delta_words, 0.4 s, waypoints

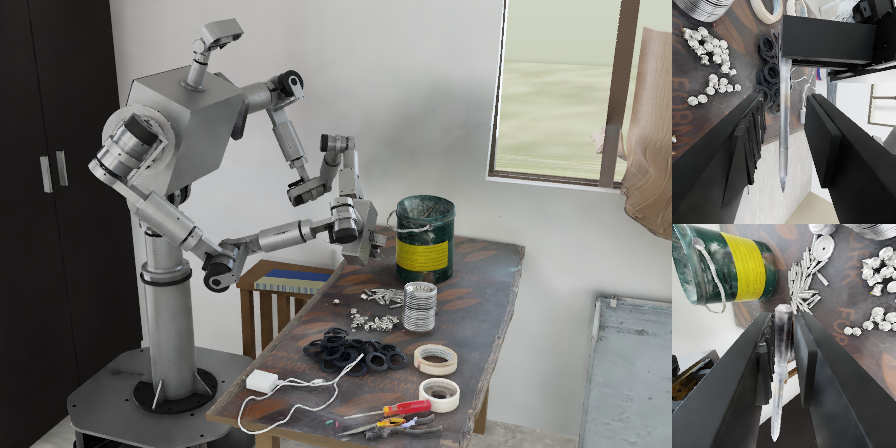R 90 719 1776, 27 65 71, -22 76 -61, 13. L 45 698 1832, 2 61 -79, -21 -77 -60, 29. Camera 928, 0 34 94, 100 0 0

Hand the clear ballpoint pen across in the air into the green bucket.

R close 13 L left 3 down 21 near 23 tipaway 0 close 4
